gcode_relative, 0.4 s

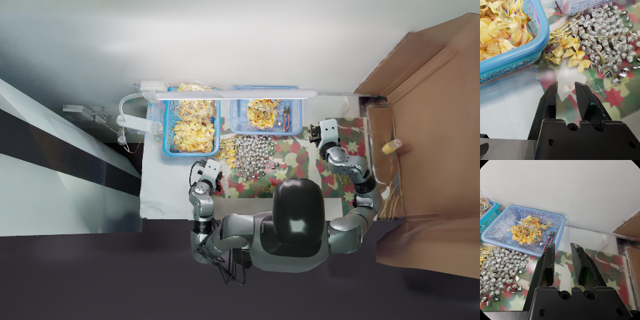R 353 -93 183, 82 26 -51, 30 -95 -1, 22. L 198 235 44, 62 -24 -75, -34 -94 2, 25. Camera 2 133 1129, 22 2 -98, 8 -100 0

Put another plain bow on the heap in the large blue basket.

T1 G91 G1 X0.0 Y0.0 Z0.0 A0.0 B0.0 C0.0 S21.6
T2 G91 G1 X0.4 Y-19.7 Z-0.2 A-0.7 B-1.6 C0.0 S25.4
